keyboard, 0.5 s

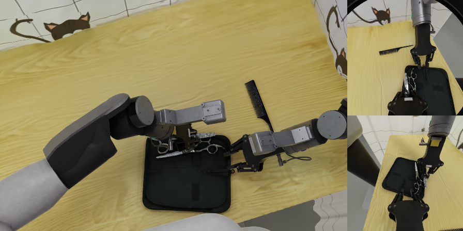R 139 1026 173, -77 61 -18, -22 1 97, 25. L 49 1034 235, 50 86 5, 10 0 -99, 13. Camera 1078, 0 96 27, 100 0 0

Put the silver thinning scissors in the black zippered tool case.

L> f8 x13
